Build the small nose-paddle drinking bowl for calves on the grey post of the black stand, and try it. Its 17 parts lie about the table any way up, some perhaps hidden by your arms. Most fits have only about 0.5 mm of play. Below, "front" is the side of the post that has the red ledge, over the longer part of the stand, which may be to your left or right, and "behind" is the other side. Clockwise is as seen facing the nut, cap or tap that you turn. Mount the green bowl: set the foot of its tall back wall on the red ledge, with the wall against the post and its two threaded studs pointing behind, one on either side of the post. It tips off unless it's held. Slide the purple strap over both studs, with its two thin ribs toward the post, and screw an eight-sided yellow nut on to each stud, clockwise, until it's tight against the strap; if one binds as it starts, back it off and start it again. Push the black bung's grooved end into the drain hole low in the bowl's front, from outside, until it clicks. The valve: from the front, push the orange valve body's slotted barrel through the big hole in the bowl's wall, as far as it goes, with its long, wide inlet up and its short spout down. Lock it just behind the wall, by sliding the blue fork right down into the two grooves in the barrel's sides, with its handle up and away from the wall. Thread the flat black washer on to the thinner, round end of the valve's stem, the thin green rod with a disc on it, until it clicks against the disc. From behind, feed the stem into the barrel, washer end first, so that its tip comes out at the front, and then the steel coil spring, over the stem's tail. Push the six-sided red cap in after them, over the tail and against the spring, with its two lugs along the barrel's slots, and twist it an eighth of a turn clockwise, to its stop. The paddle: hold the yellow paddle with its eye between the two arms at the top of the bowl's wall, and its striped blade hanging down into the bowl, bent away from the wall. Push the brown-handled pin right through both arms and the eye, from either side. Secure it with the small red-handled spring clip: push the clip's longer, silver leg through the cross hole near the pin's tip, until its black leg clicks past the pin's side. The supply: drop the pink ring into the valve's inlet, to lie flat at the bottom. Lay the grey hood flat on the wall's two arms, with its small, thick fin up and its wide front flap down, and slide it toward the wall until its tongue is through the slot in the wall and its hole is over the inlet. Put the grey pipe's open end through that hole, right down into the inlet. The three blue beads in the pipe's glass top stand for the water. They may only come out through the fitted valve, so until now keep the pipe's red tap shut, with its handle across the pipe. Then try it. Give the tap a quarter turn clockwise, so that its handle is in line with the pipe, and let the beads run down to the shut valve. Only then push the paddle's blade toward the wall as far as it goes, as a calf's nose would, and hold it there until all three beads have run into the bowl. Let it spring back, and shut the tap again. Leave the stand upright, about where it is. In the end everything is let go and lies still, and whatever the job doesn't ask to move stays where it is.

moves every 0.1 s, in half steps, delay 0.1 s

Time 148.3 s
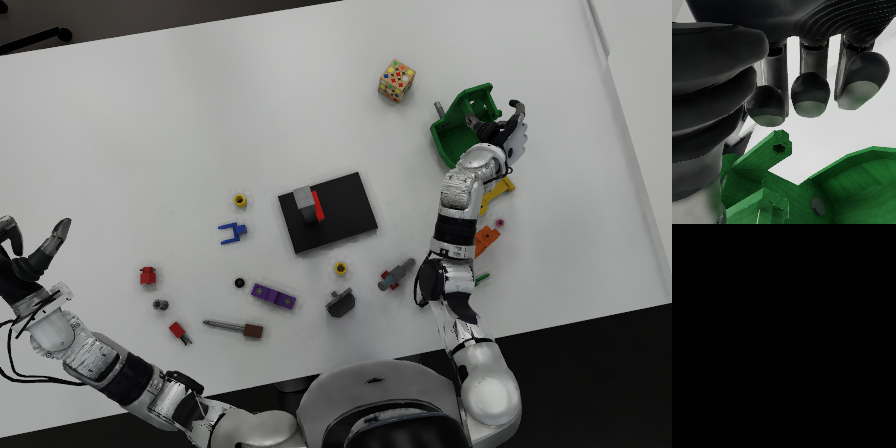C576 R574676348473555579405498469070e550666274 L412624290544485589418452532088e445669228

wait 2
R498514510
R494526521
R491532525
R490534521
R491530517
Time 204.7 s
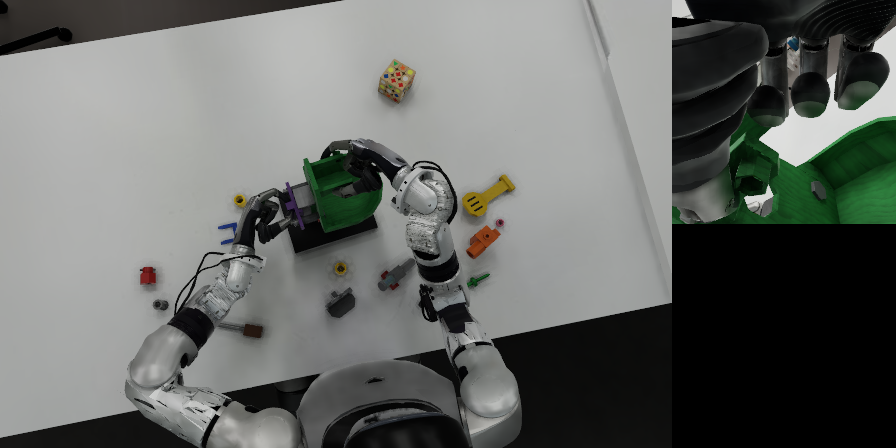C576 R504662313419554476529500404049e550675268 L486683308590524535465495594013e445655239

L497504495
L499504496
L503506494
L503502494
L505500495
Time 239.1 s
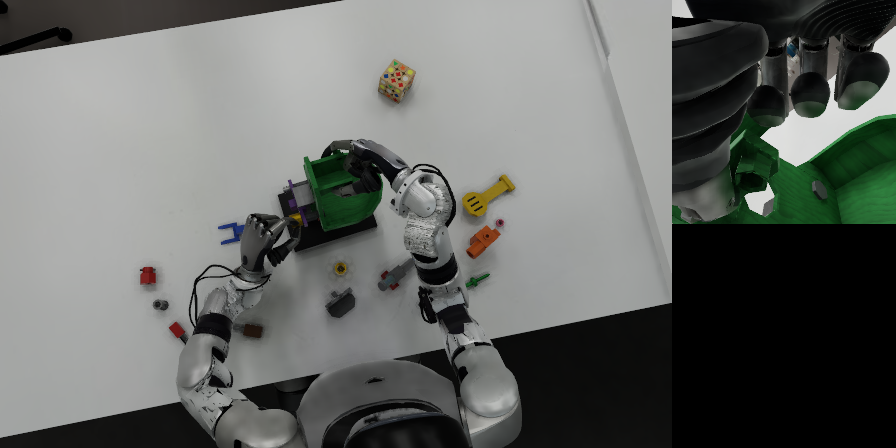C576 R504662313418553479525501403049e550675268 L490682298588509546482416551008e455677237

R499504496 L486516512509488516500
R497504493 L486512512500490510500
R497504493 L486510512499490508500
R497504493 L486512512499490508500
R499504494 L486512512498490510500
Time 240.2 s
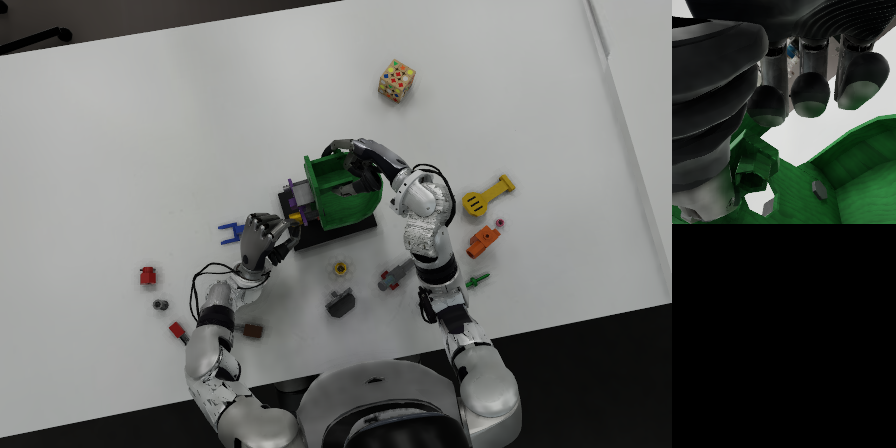C576 R504662314417553479525501403049e550675268 L490683298588508547485411543008e457677241

R499504494 L486512512497490508500
R499504494 L486512512499490508528
R497504493 L486510512499490508528
R497504493 L493506507499494506515
R497504493
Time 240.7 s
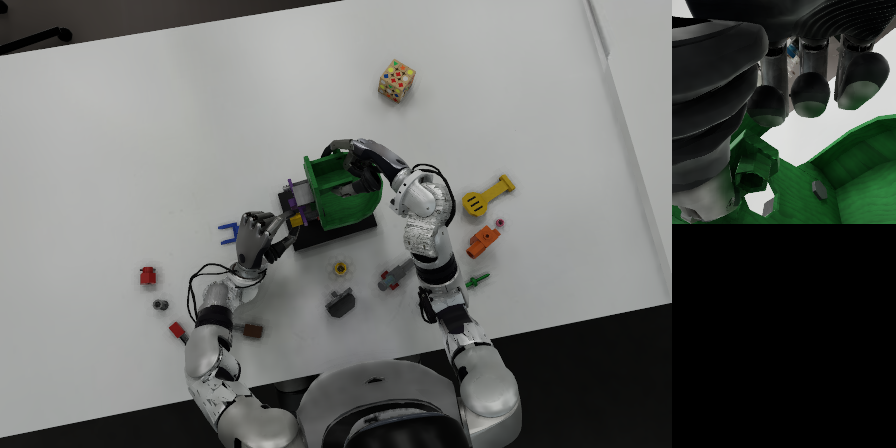C576 R504662314418553479525501403049e550675268 L488685301584513552487411543031e457677241

R499504494
R499504494
R499504494
R497504493
R497504493
R497504493
R499504496
R499504496
R499504494
R497504493
R497504493
R497504495
R499504496
R499504496
R497504493
R497504493
R497504493 L496500497485498495508
R499504496 L493502495469498490508
R499504496 L492496497462498487508
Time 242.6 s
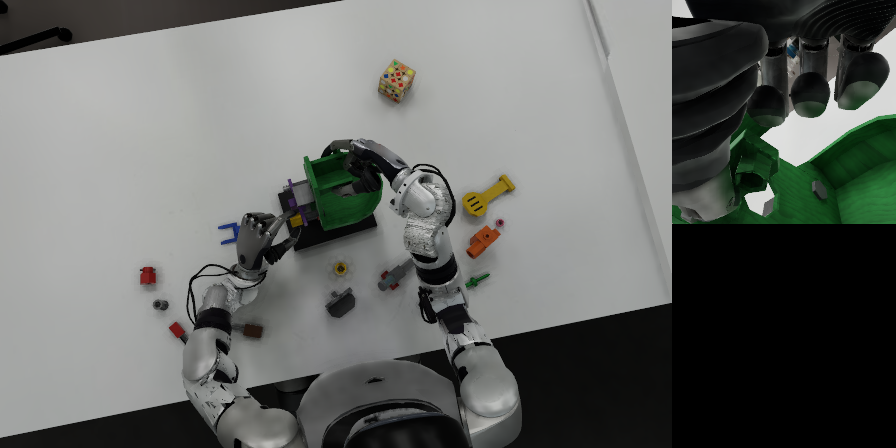C576 R504662314418553479525501403049e550675268 L487686300584516551486414549036e456676239

R499504494 L498490502462498485506
R497504493 L499490504460498485500
R497504493 L501490504460498485500
R497504495 L503490505460498487500
R496504497498498500490 L504492503458498486500
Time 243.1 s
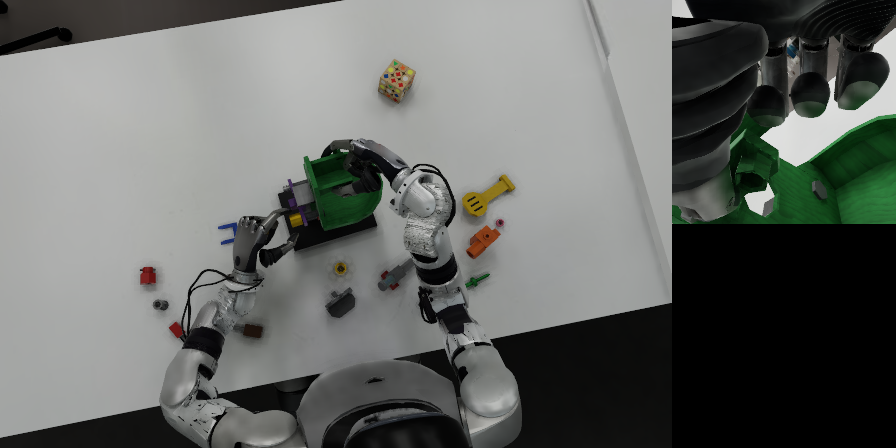C576 R504662314418553479525501403049e550675268 L486685300585523547478435573041e449674231

R494504499 L504494501458498486500
R496502499 L504496501458498486500
R496502499 L504498501457498488500
R496502499 L502498502457500488500
R496502499 L504494503457500488500
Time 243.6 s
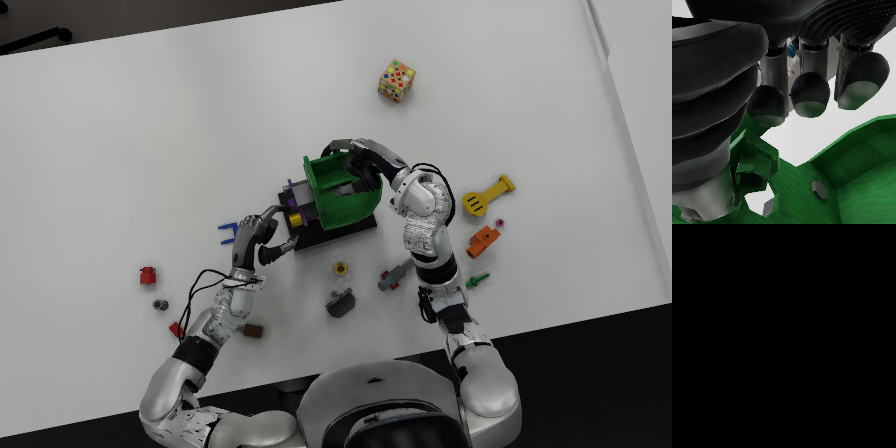C576 R504662314418553479525501403049e550675268 L486685300587530539472464589041e445668228

R496502499 L501494504459500489500
L501492504459500489500
L501492504459498489500
L499492504459498489500
L499494504459500489500
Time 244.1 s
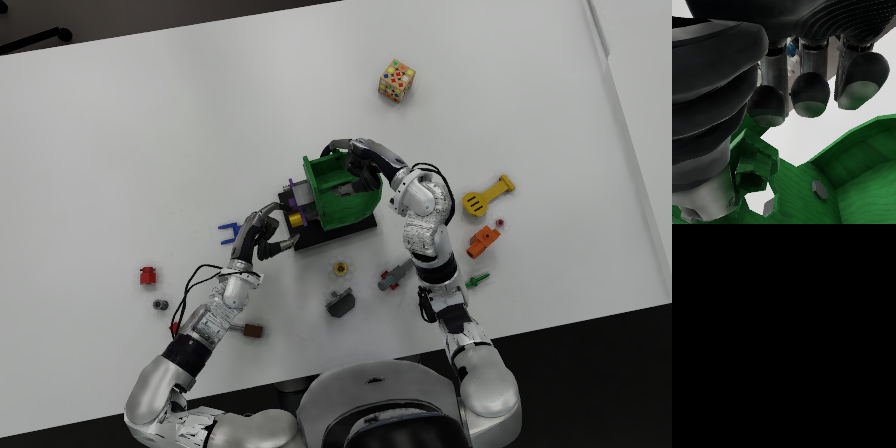C576 R504662314418553479525501403049e550675268 L486685300590533528471498596041e443661229

L497494504459500489500
L497492504459500489500
L497494504459500491500
L497494506459500491500e504490521
L495496507459498491500e508492526
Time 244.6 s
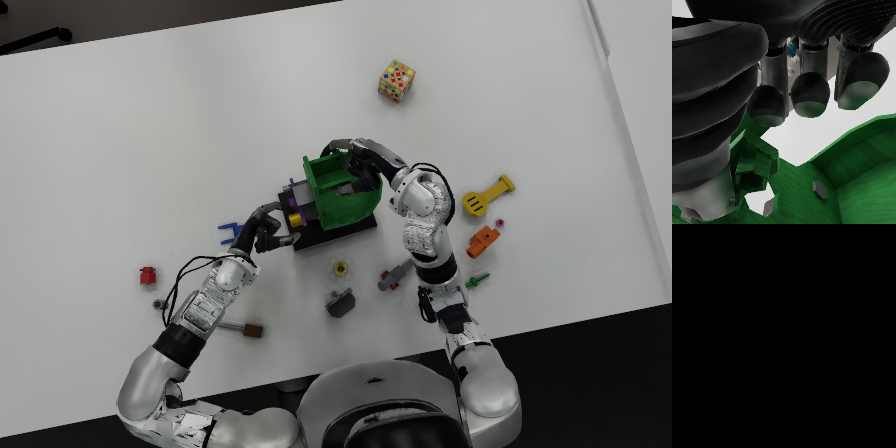C576 R504662314418553479525501403049e550675268 L487685300593533516474531591041e442656232

L495496507457498490500
L496492509459498489496
L499496508459498489500
L501500508457500488494
L504504509457500488495
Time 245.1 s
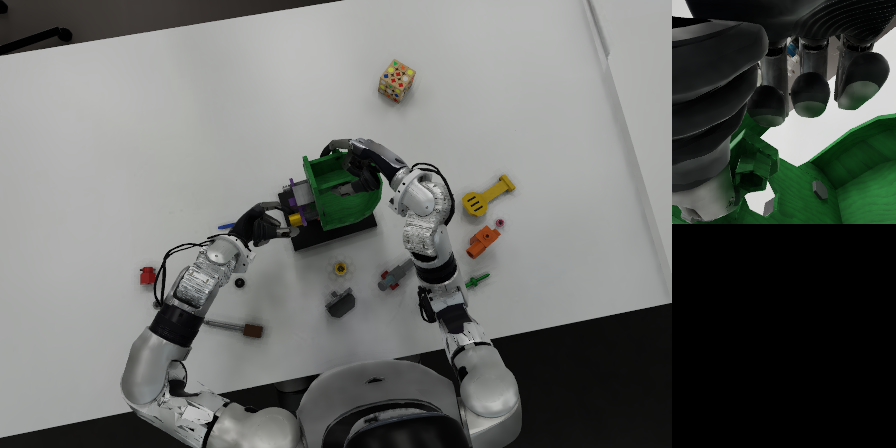C576 R504662314418553479526501403049e550675268 L487684301596529506477560577040e444654239

L503504507471500493493
L504502503487500496495
hold
L499494506
L501494506
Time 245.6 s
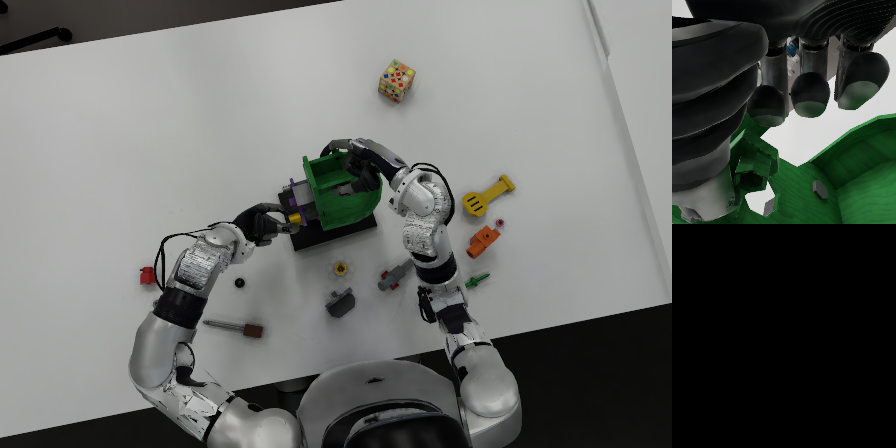C576 R504662314418553479526501403049e550675268 L487686301597525501480573566032e447653244

L501494506
L499494506502500500479
L499494504502500500479
L500494502502500500491
L500494502502500500491
L502494502502500500492
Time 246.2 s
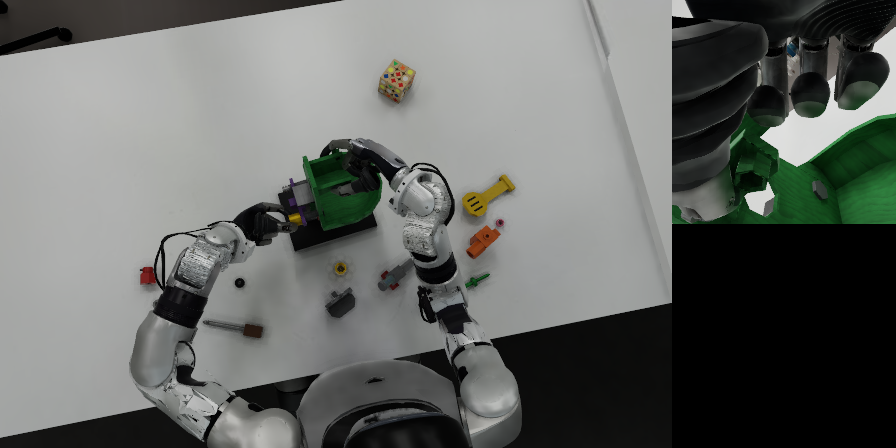C576 R504662314418553479526501403049e550675268 L487686302597525501480573565021e447653243

L500496502517500505490
L500496502533500510490
L502496502545500512490
L502496502546500514490
L502496502546500514490
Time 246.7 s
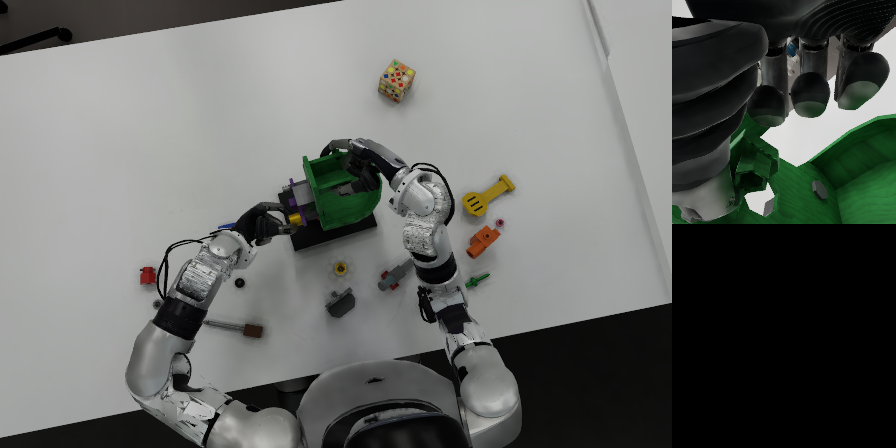C576 R504662314418553479526501403049e550675268 L487686302595530506476560577021e445655240

L502496502546500514490
L502496502546502514490
L502496502546502514490
L502496500546502514490
L502496500546500514490
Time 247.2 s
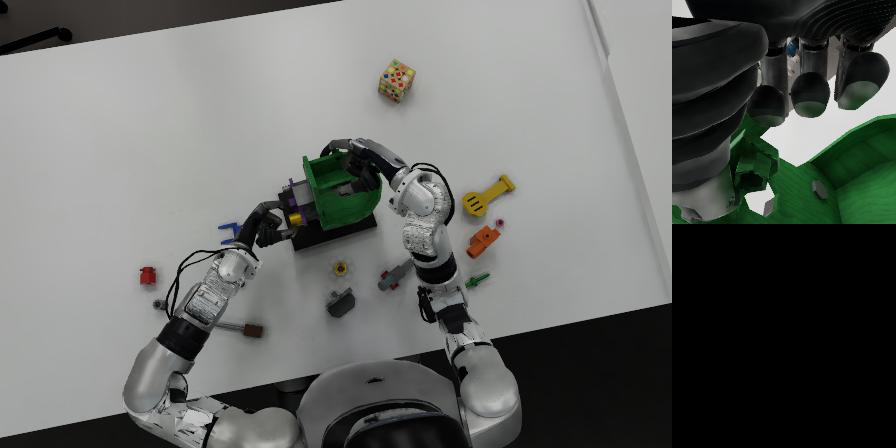C576 R504662314418553479526501403049e550675268 L487686302592536517472529591021e443658234

L502496500548500515490
L500496500548500515490
L500496500548500515490
L502496500548500515490
L500496500548500515490
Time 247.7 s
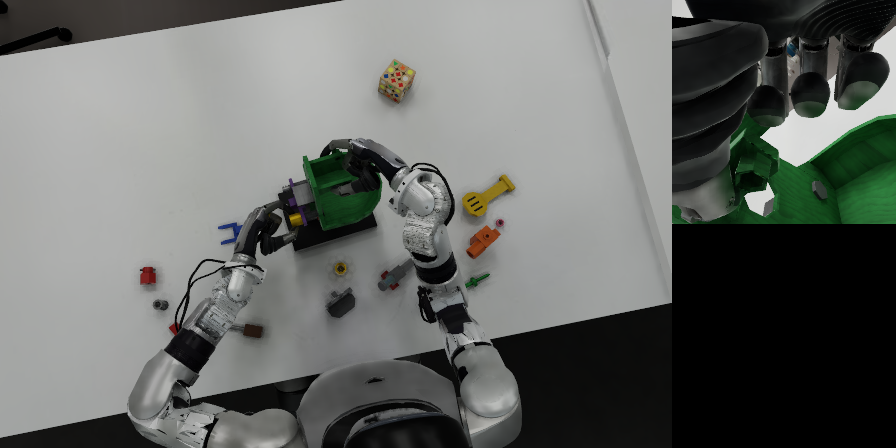C576 R504662314418553479525500403049e550675268 L487685302588538529470495595021e444663230

L500496500548500515490
L500496500548500515490
L500496498548500515490e516534493
L500496498533500510490e511526494
L500496498515500505490
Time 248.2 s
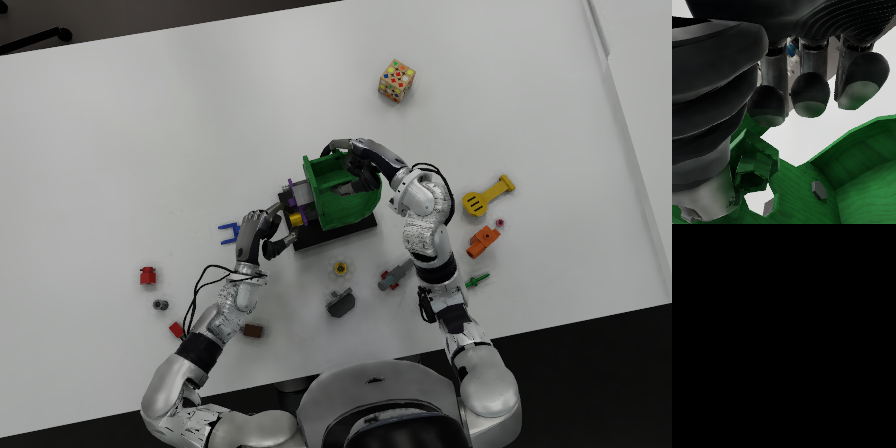C576 R504662314418553479525500403049e550675268 L487685302584535541473461588021e446669229

L502496498
L502496498
L500496498
L502496498
L502496498
L500496498
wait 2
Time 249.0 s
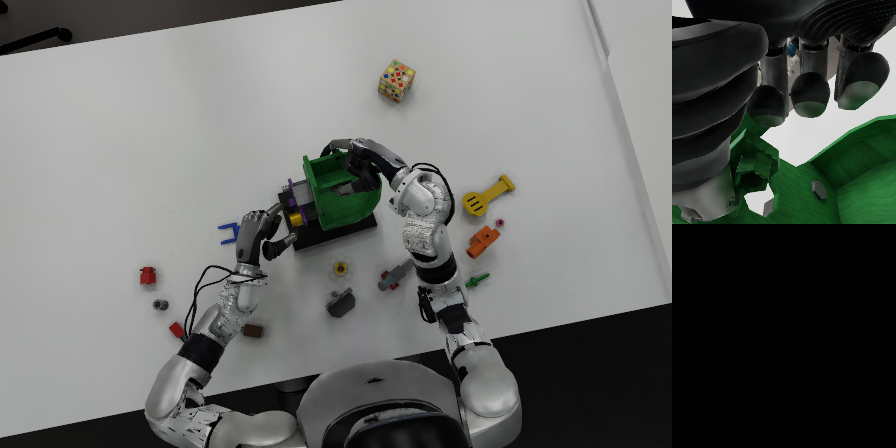C576 R504662314418553479525500403049e550675268 L487685302583535543473458587021e446670228

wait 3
L500498498502500498520
L500498498502500498520
L500498498502502500511
hold
hold
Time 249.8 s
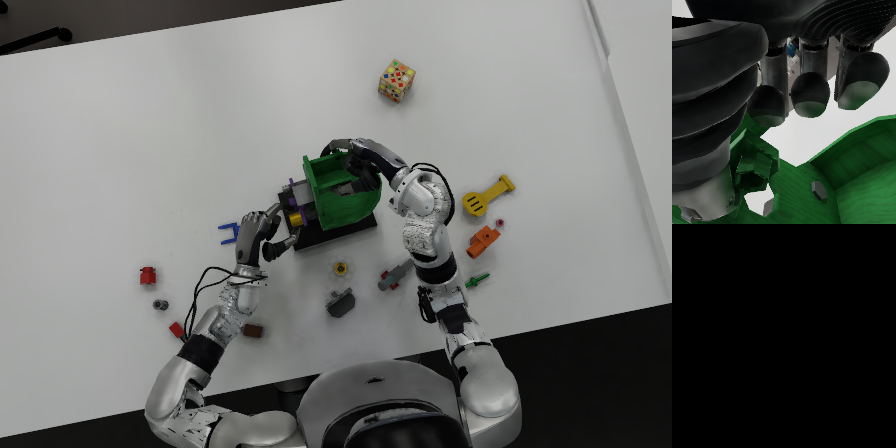C576 R504662314418553479525501403049e550675268 L487684302584533543473456586031e446670228

hold
hold
hold
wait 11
L490502498
L479502494
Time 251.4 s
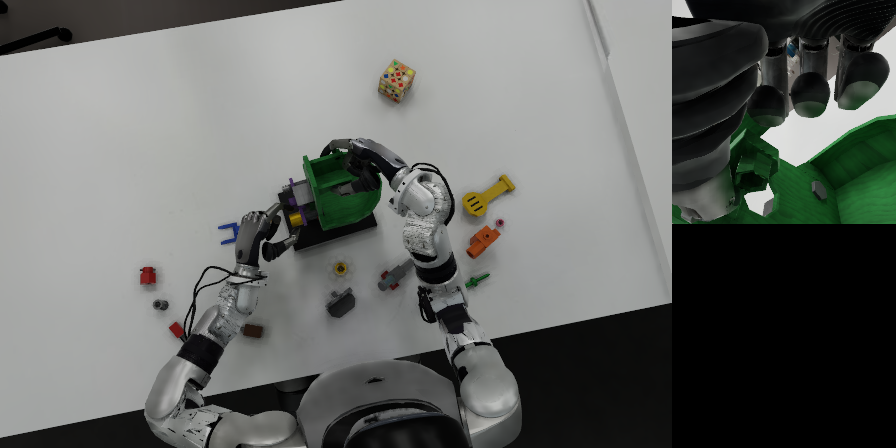C576 R504662314418553479525501403049e550675268 L487684302584534543474456586031e446670228

L469502490
L465508490
L462512465495506503500
L460510440497512508500
L468508441499512508500
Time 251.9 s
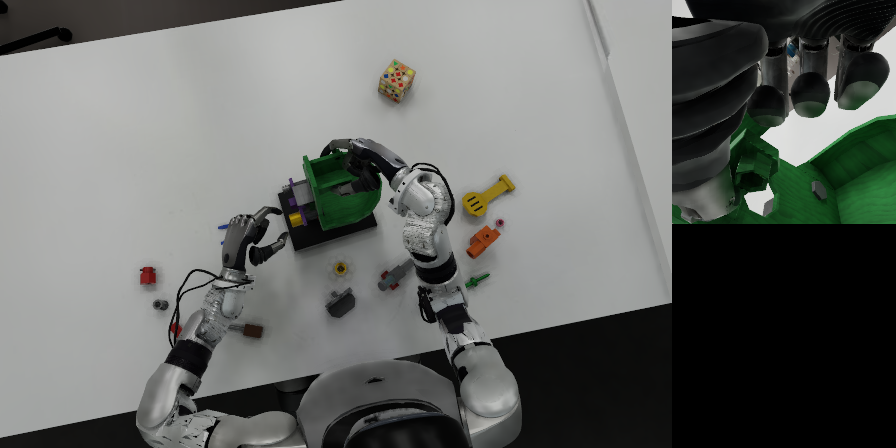C576 R504662314418553479525501403049e550675268 L481683298584535541477454586032e444667225

L483506438502518511500
L489506427503524515500
L485510428501522516500
L494510430503526519500
L501512429504530523500
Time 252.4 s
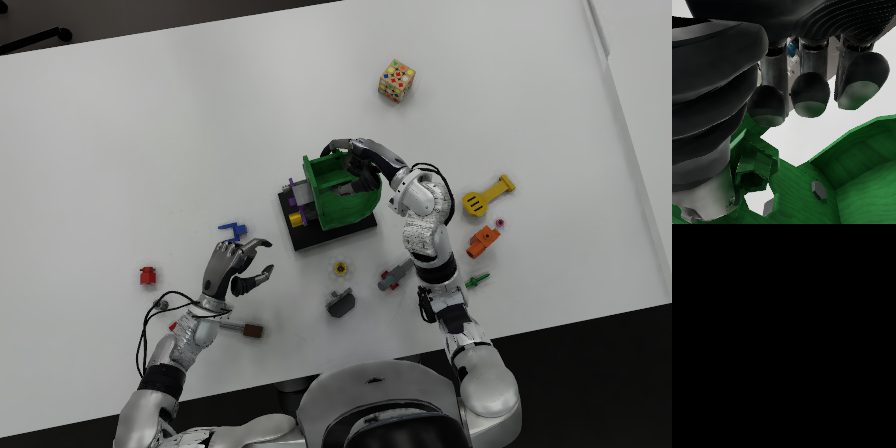C576 R504662314418553479525501403049e550675268 L478683284586542529496449586032e441660218

L510518433505532527500
L517520440505532529500
L529522454507530530500
L533522461506530532500
L541524475506528534500
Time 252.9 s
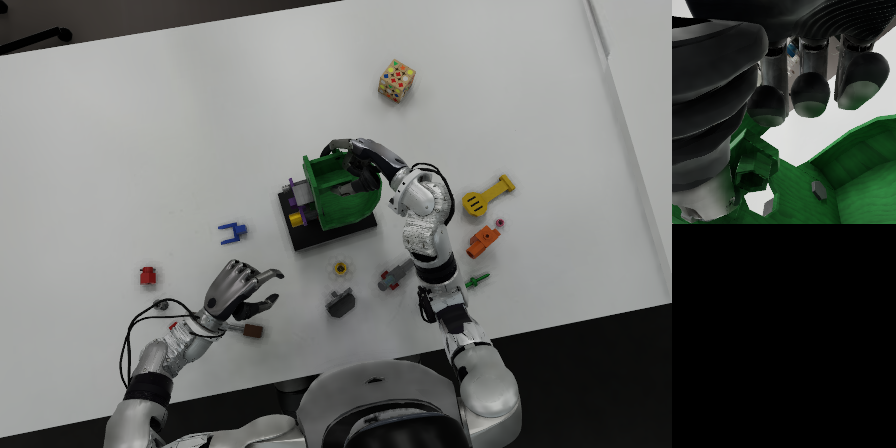C576 R504662314418553479525501403049e550675268 L483684271581558511529444578032e440655216

L545526486508526536500
L549530497508524536500
L552530503508524536500
L553532512509522538500
L552534514507520538500
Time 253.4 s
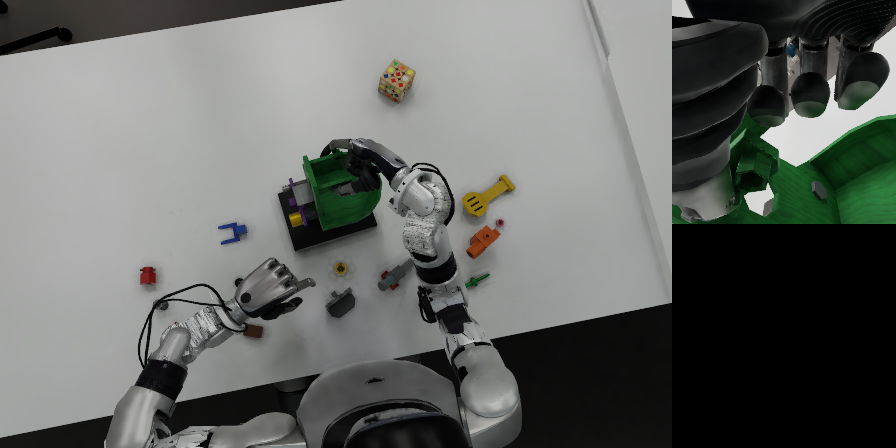C576 R504662314418553479525501403049e550675268 L494687270564577502560448562032e440657220

L549536519509518538500
L546536525509516538500e520540548
L541538530509516540500e525536553
L537536533511514541500
L526536537515510541500
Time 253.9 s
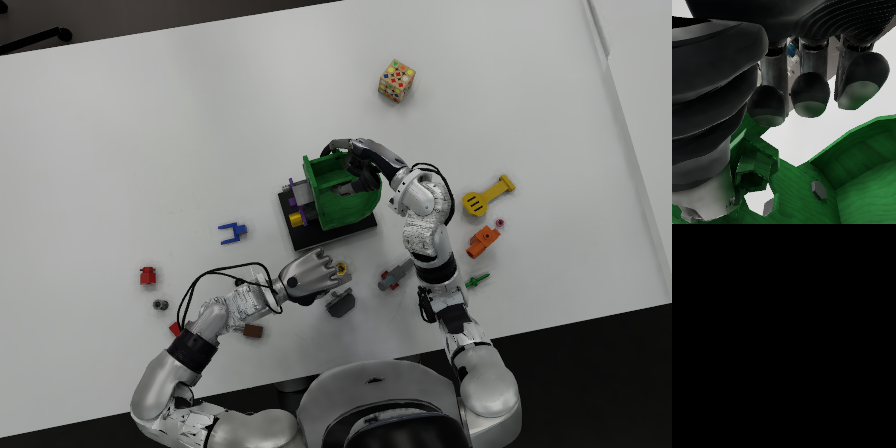C576 R504662314418553479525501403049e550675268 L507692275541591502582462543032e444664231

L522540535513510541500
L512538537515508541500
L504534533513508539500
L496530522507504528500
L491526517506502523500
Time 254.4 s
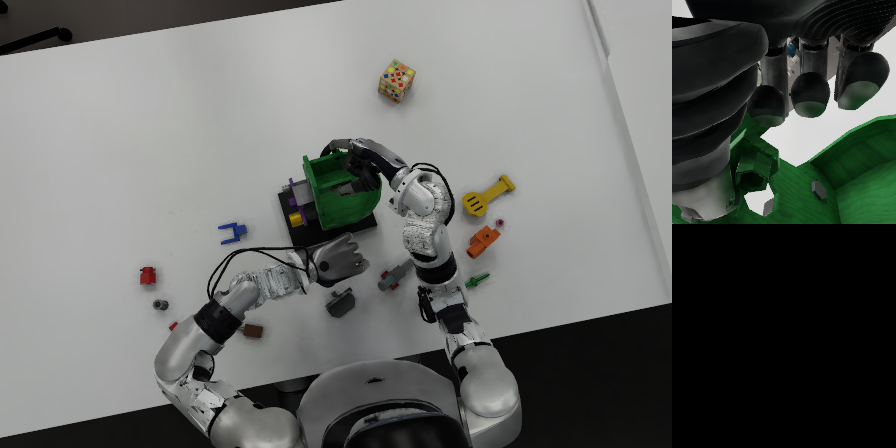C576 R504662314418553479525501403049e550675268 L512697283514598514594482529032e450665243

L489522514506502521500
L491518515509502520500
L493516507504502513500
L491516504502500511500
L489514506504500511500
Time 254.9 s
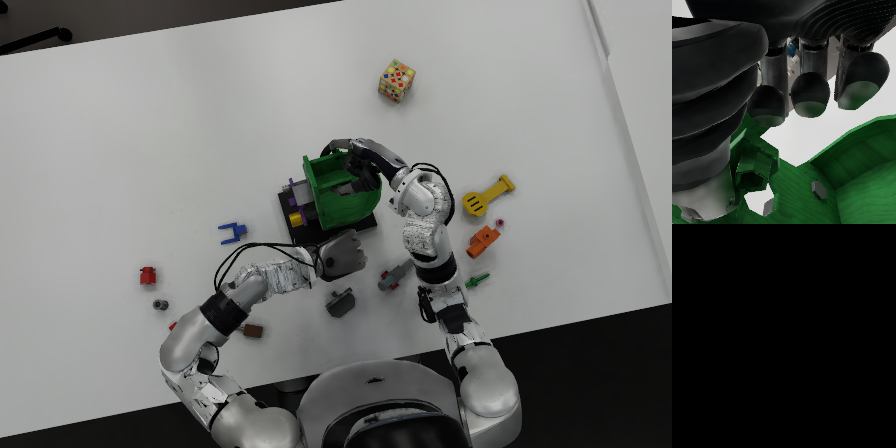C576 R504662314418553479525501403049e550675268 L510700286502598520597493525032e452664246

L486514508506500513500
L486514508505502515500
L489512504502500511500
L494510501
L498508498
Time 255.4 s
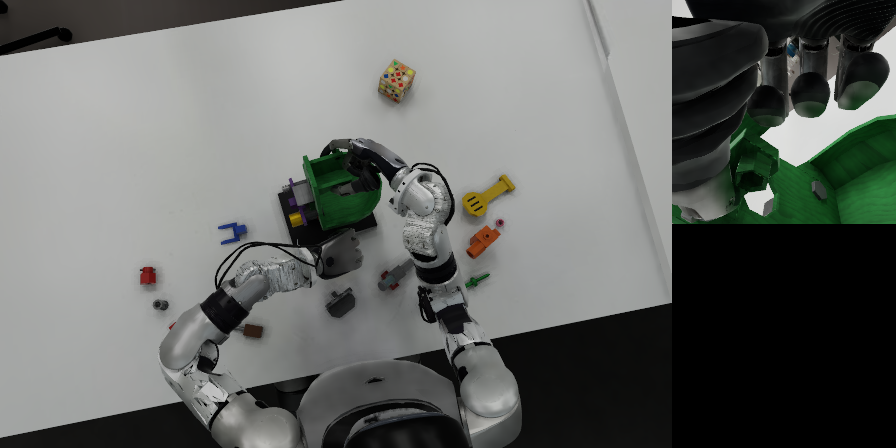C576 R504662314418553479525501403049e550675268 L508701288494596526597500523032e452663247

L498508498
L498506498
L500506498
L500506498
L498504500
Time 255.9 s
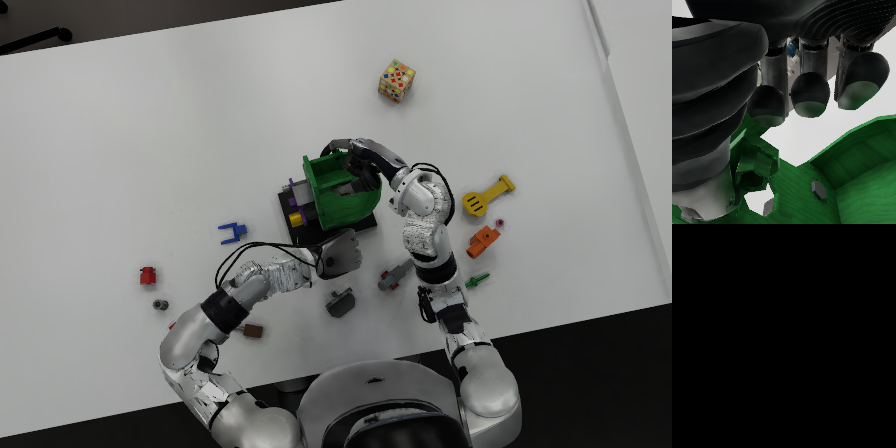C576 R504662314418553479525501403049e550675268 L508701288493596525597501523032e452663247

hold
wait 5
L505512485
L508524469498502500500
L510530469
L506530481504504501500
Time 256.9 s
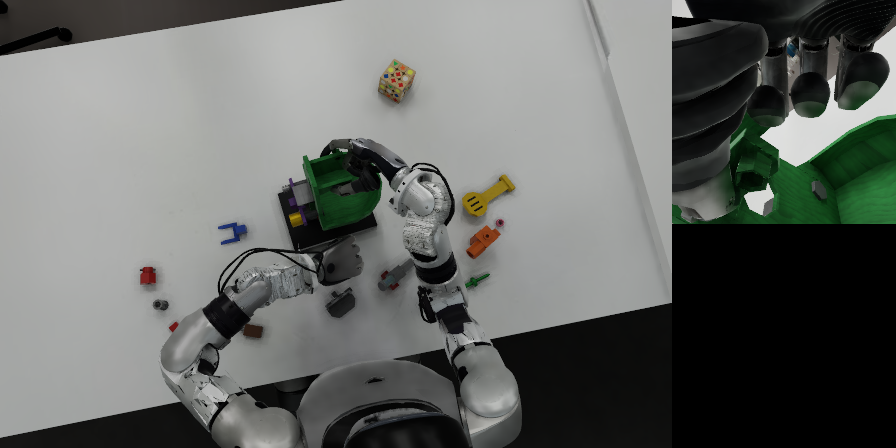C576 R504662314418553479525501403049e550675268 L509705284494597523597501524032e452665245

L503528492
L504526499
L501526504
L499526506
L501518504500500500494
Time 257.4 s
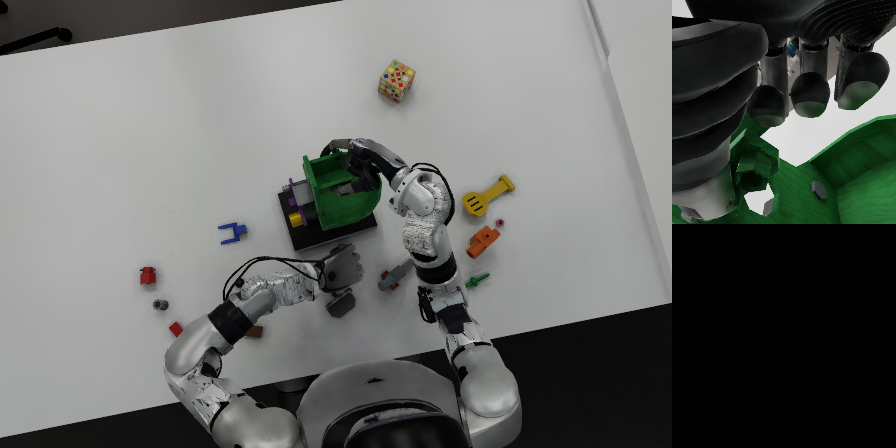C576 R504662314418553479525501403049e550675268 L509711283494597524597501523032e452668244

L502508502500500500494
hold
hold
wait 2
L502500498502502500494
L502500498502502500494
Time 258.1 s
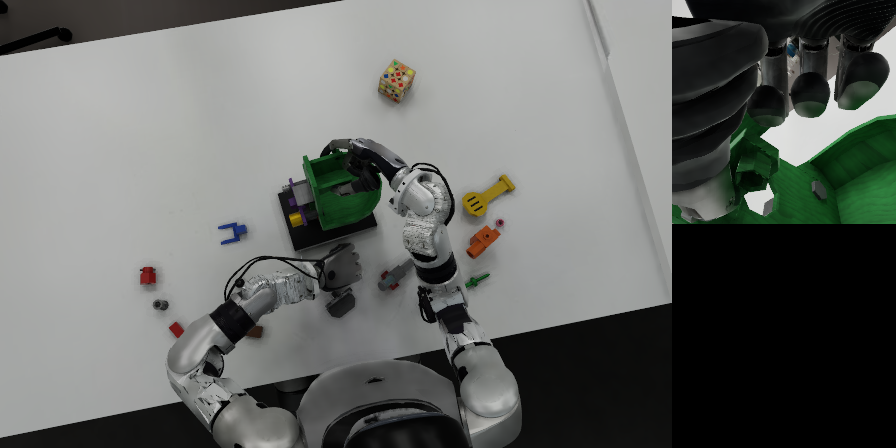C576 R504662314418553479525501403049e550675268 L509713284494597524597501523029e453669244

hold
hold
hold
hold
L500500500500500500485
L500500500500500500485
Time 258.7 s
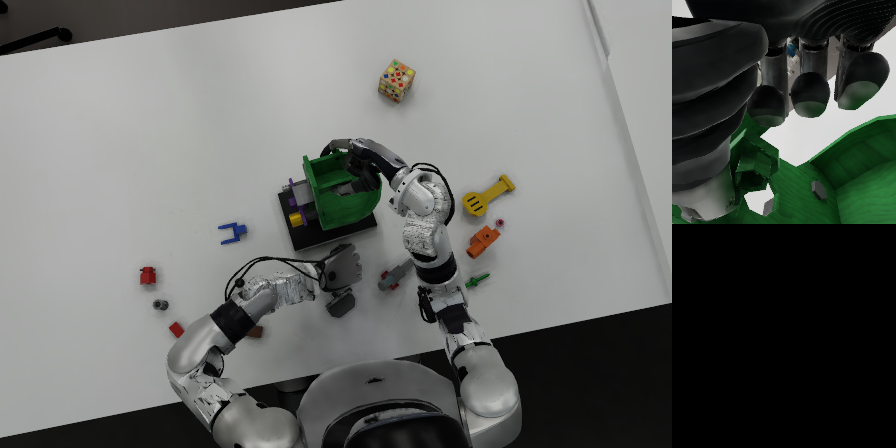C576 R504662314418553479525501403049e550675268 L509713283494597525598501522023e453669244

L500500500500500500490
L500500500500500500491
L500500500500500500491
L500484500
L500468500
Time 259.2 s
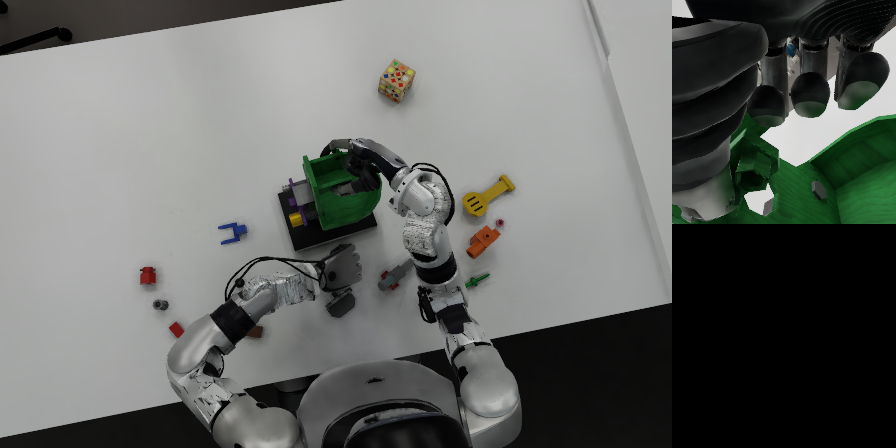C576 R504662314418553479525501403049e550675268 L509713283494597525598501522021e453668244

L500442502
L500424502
L500444500
L500472498
L500490502
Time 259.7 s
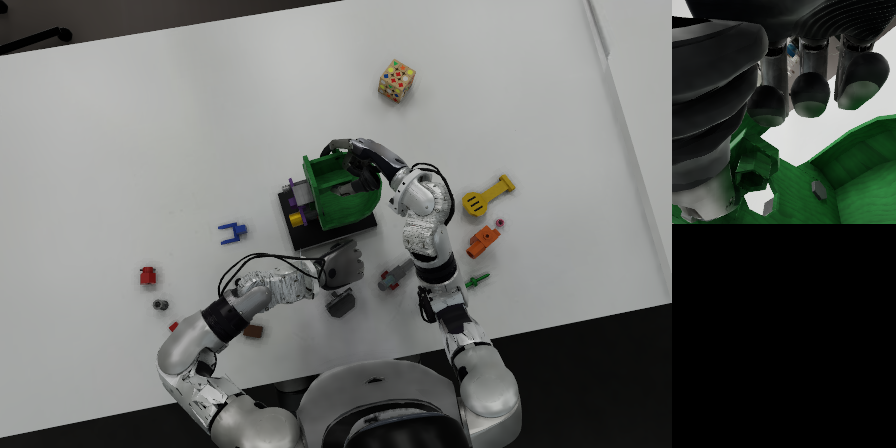C576 R504662314418553479525501403049e550675268 L509703283494597525598501522021e451664245

L497494504
L497494504
L497496504
L497496504
hold
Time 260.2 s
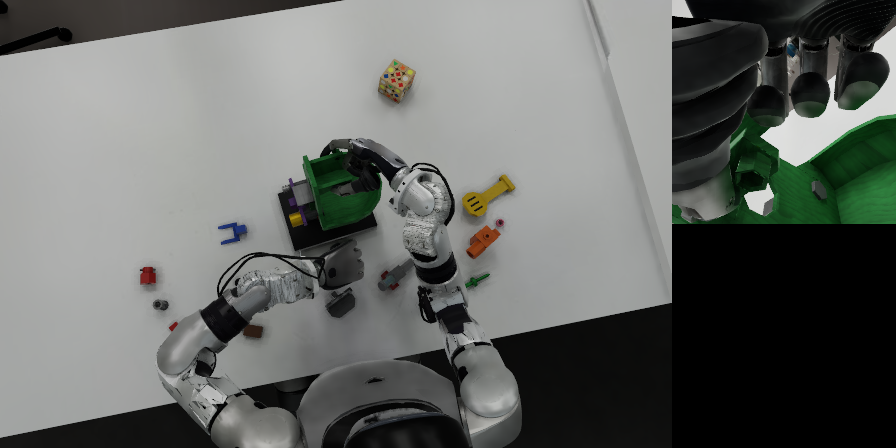C576 R504662314418553479525501403049e550675268 L509702283494597525598501522021e451664244

hold
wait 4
L488498486489488492490
L476494473480478486490
L470490466473470481490
L473486467473470479490
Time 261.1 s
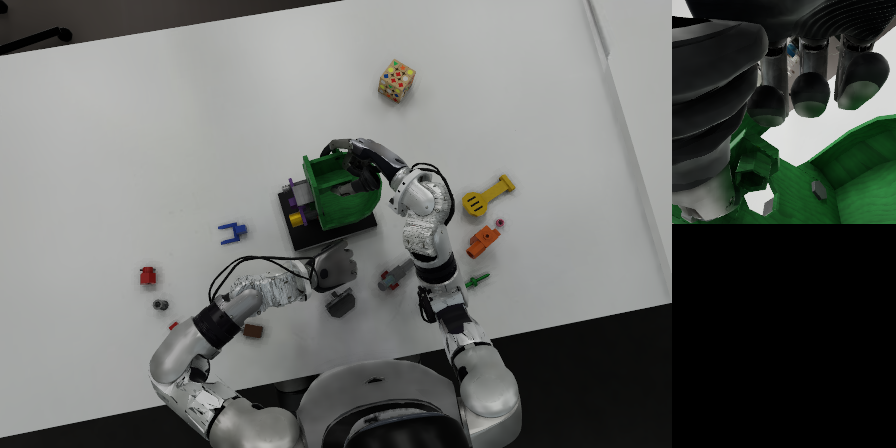C576 R504662314418553479525501403049e550675268 L505701281496598517595499531021e448663241

L475482471472470477490
L476480473472470477490
L476478477472470477490
L477478480472470477490
L477476484472470477490
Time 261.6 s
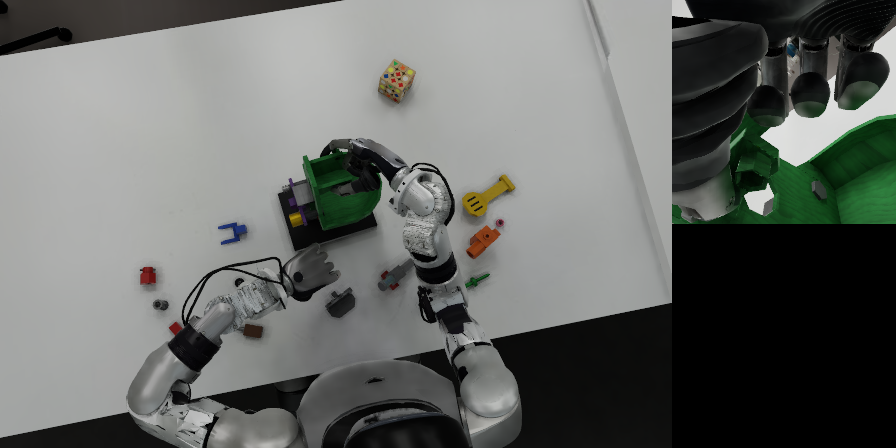C576 R504662314418553479525501403049e550675268 L499697276510600497584493553021e443660232

L478476486472470477490
L477474490471468479490
L477474494469468478490
L476474498469468478490
L476476500470468476490
